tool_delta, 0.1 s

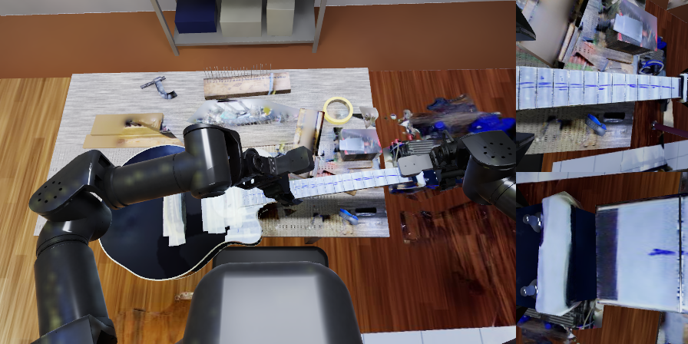R 486 849 268, 23 97 3, -12 0 99, 73. L 69 756 215, 60 80 7, 12 0 -99, 85. Camera 901, -4 95 31, 100 4 0

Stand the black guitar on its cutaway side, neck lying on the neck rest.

R500499489500499499459 L497500502500500500499
